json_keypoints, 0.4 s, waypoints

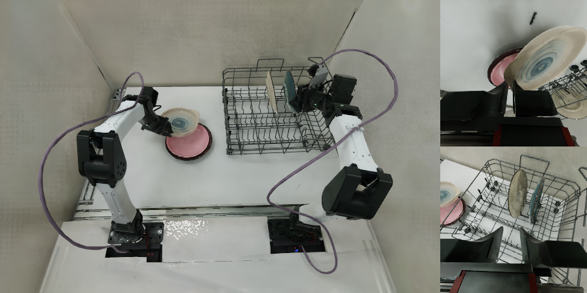R 437 -326 266, 84 34 -43, 38 -93 0, 40. L 398 205 100, 21 -10 -97, 88 -41 23, 10. Camera -116 0 857, 51 -3 -86, -3 -100 1
{"right": {"points": [337.1, -366.6, 317.4, 426.1, -297.9, 266.0, 448.7, -353.2, 265.9]}, "left": {"points": [373.3, 216.9, 217.0, 411.6, 199.0, 103.7, 384.8, 211.3, 96.7]}}

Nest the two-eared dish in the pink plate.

{"right": {"points": [337.1, -366.5, 317.3, 426.0, -297.5, 265.9, 448.8, -353.5, 265.7]}, "left": {"points": [334.5, 205.5, 216.4, 372.6, 179.7, 105.1, 356.8, 190.3, 99.1]}}
